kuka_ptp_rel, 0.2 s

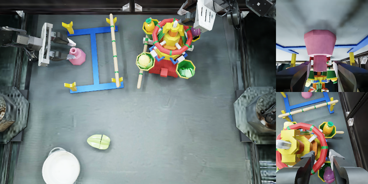R joints -52 -7 14 24 62 131, 264 -151 231, 7 49 -87, 99 -16 -2, 25. L joints 74 8 54 -87 51 -35, 231 217 59, 2 -83 -56, 100 2 0, 39. Camera -151 -21 908, 26 0 -97, 0 -100 0

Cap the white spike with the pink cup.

R: PTP_REL {A1 -0.20, A2 -0.24, A3 -0.28, A4 -0.04, A5 0.55, A6 0.02}
R: GRIP(24.5)
L: PTP_REL {A1 0.00, A2 0.06, A3 -0.02, A4 -0.04, A5 0.00, A6 0.05}
L: GRIP(40.1)
